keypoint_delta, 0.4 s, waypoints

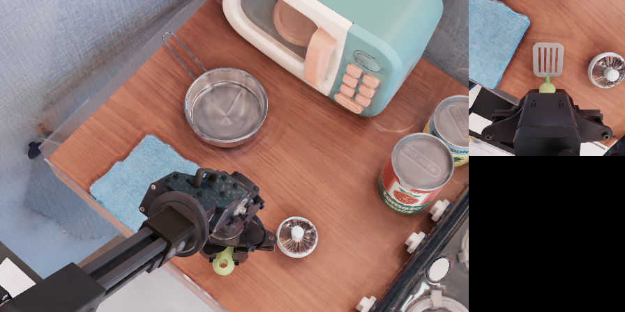R -9 724 189, 0 100 -1, 99 0 -12, 21. Camera 767, 0 93 38, 100 0 0

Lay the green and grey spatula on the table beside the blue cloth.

R511513485521500499480500505
